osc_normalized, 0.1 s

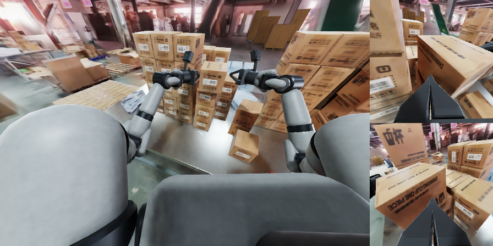R 636 -195 445, 81 56 -15, 54 -83 -18, 0. L 659 -20 431, 66 -73 -20, -72 -69 12, 0. Base. Camera 62 62 653, 71 0 -70, -1 -100 -1

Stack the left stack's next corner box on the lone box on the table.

[-0.005, 0.036, -0.004, 0.000, 0.000, 0.000, 0.99, 0.051, -0.029, 0.009, -0.003, -0.020, 0.016, 1.00, 0.000, 0.000, 0.000]
